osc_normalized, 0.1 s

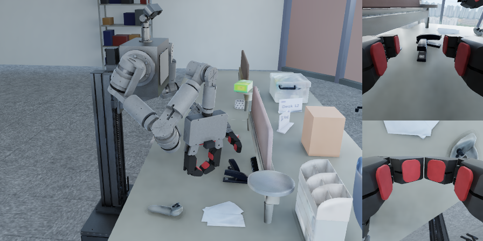R 395 -426 132, -8 9 -99, -79 -61 1, 1. L 505 -43 84, 38 -90 -22, -92 -39 -4, 106. Base. Head -7 49. Camera 490 -1763 868, -13 93 -34, 99 13 0

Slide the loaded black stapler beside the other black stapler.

[0.000, 0.000, 0.000, 0.000, 0.000, 0.000, 1.00, 0.000, 0.000, 0.000, 0.000, 0.000, 0.000, -0.99, 0.000, 0.000, 0.000, 0.000, 0.000]
